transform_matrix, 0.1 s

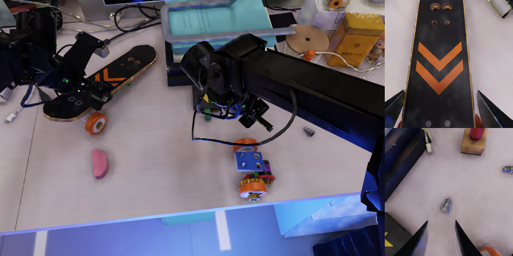R 424 -142 59, 33 -43 -84, -83 -56 -4, 30. L 513 196 59, 39 -31 -87, -63 -78 0, 87. Camera 77 17 605, 49 -5 -87, -11 -99 0
right matrix: 0.452 -0.830 0.327 0.424 -0.714 -0.556 -0.425 -0.142 0.535 -0.041 -0.844 0.059; gripper: 0.030
left matrix: 0.677 -0.627 0.385 0.513 -0.547 -0.779 -0.306 0.196 0.492 -0.003 -0.870 0.059; gripper: 0.087

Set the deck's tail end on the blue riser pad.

right matrix: 0.413 -0.874 0.256 0.422 -0.785 -0.484 -0.386 -0.142 0.462 -0.042 -0.886 0.054
left matrix: 0.685 -0.619 0.384 0.515 -0.544 -0.786 -0.295 0.197 0.484 -0.007 -0.875 0.052
